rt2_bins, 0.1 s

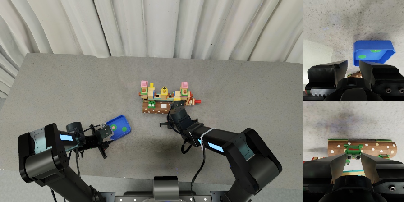R 360 -67 96, 56 14 -82, -10 99 10, 28. L 276 245 57, 31 -57 -76, 88 47 0, 25. Camera 55 30 936, 43 1 -90, -1 -100 -2

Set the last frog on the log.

0 130 137 128 125 126 122 255 128 128 128 128 128 128 180
